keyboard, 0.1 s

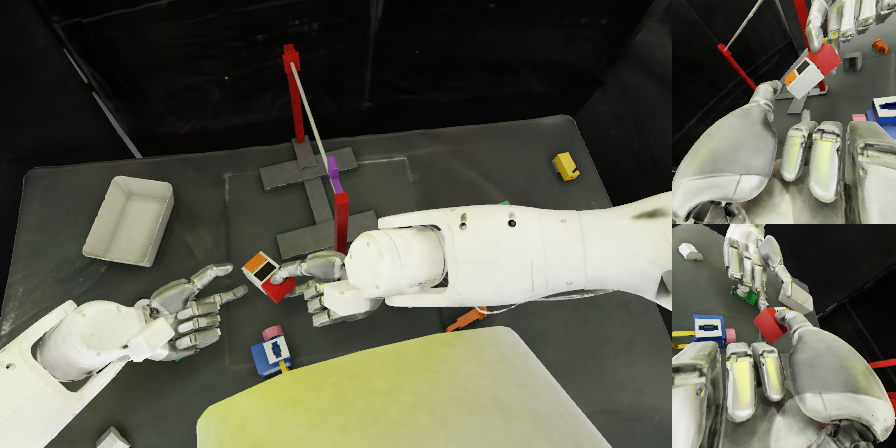R -84 645 194, -98 21 -7, -22 -94 25, 25, tips -48 -79 197, -46 -113 198, -27 -77 97, -7 -79 92, 11 -86 82. L -160 666 205, 88 -6 46, 18 96 -23, 55, tips -54 62 198, -54 128 198, -27 78 98, -5 80 94, 13 86 84. Camera 800, 0 91 42, 100 0 0

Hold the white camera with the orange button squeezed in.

R> x25 L> d1 w1 x1
